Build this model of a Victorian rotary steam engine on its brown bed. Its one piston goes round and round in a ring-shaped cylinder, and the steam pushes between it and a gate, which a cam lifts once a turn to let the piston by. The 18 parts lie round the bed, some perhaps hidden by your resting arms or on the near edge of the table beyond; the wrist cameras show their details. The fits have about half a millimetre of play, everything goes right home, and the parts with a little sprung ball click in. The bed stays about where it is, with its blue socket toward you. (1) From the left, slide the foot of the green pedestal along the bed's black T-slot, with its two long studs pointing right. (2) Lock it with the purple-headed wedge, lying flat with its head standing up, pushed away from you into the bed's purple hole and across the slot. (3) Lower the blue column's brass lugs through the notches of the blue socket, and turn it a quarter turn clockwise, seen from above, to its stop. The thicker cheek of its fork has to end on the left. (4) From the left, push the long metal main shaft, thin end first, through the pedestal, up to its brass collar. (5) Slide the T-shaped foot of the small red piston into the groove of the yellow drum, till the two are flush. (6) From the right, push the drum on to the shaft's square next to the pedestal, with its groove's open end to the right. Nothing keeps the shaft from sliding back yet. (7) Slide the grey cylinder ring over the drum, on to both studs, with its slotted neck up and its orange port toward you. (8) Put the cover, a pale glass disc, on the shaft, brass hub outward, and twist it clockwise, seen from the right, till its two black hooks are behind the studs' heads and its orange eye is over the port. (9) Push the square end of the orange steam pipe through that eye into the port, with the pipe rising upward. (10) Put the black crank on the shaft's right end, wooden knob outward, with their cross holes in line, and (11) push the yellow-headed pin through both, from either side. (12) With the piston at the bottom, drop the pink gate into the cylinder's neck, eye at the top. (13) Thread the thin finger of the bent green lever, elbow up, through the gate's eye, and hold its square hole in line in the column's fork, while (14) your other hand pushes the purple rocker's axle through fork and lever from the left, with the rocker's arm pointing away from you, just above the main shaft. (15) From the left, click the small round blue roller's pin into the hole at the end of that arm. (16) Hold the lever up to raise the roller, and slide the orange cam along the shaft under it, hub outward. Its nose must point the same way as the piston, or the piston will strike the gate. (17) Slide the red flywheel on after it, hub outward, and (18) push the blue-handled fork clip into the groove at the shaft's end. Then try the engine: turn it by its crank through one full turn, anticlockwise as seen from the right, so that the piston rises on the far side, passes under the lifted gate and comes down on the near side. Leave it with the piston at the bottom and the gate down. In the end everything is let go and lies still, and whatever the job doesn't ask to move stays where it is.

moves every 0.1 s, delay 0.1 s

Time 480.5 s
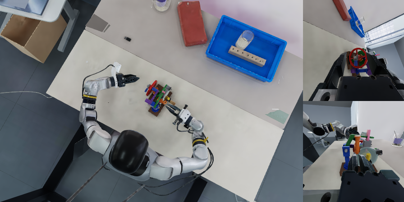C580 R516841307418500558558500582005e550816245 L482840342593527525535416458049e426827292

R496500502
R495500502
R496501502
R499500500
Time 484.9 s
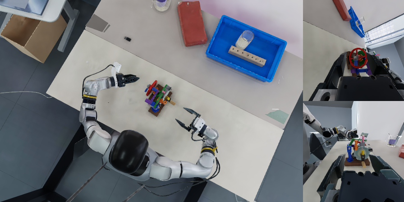C580 R531834296418500557557500582060e554810237 L482840342593527525535416458049e426827292

hold
hold
hold
hold
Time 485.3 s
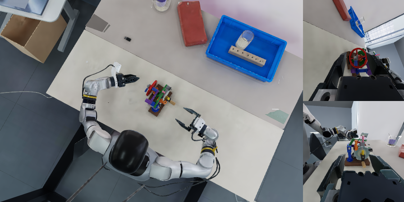C580 R531834296418500557557500582060e554810237 L482840342593527525535416458049e426827292

hold
hold
hold
hold
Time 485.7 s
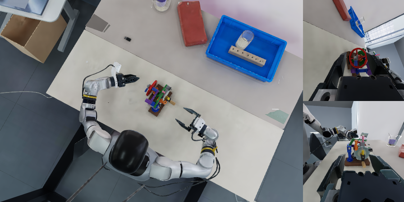C580 R531834296418500557557500582060e554810237 L482840342593527525535416458049e426827292

done
